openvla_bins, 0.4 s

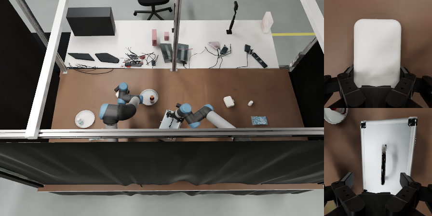R 88 93 1958, -31 32 90, 88 45 15, 85. L -382 -101 2327, -15 32 94, 68 -66 33, 71. Camera 2055, 0 -45 -89

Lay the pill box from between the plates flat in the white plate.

128 128 128 128 128 128 255 129 119 112 128 128 128 180
